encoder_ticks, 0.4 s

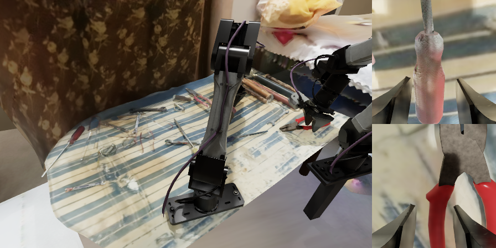R joints -13 76 38 -55 -20 -100, 177 -248 20, 1 34 -94, 100 -7 -1, 34. L joints -34 128 101 -48 -13 -40, 389 -18 18, 32 5 -95, 13 -99 -1, 41. Camera -286 367 523, 75 -22 -63, -28 -96 0
1896,2918,2477,1421,1825,907,34,1658,3505,3193,1496,1902,1591,41

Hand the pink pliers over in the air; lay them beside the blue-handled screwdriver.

1901,2881,2556,1309,1832,944,34,1659,3470,3236,1439,1878,1588,42
